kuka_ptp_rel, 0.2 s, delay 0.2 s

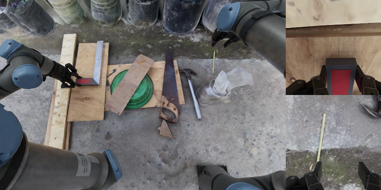R joints -86 -117 -85 -67 91 -173, 673 -373 151, 3 3 -100, 6 100 3, 60. L joints -55 -108 -114 -60 74 305, 506 404 52, 1 -34 -94, 100 2 0, 45. Camera 211 31 704, 31 1 -95, 0 -100 -1

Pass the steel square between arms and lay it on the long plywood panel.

R: PTP_REL {A1 -0.39, A2 -1.67, A3 -0.45, A4 1.69, A5 -0.23, A6 0.67}
R: GRIP(60.3)
L: GRIP(4.8)
